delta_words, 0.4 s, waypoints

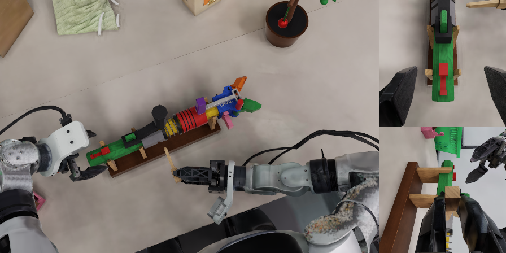R -21 833 160, -99 11 8, -11 -99 3, 12. L -177 792 193, 65 71 26, 40 -4 -91, 66. Camera 940, 0 96 30, 100 0 0

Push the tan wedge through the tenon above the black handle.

R left 31 up 16 near 6 tipaway 1 ccw 2 tipleft 5 close 12 L right 0 tipaway 0
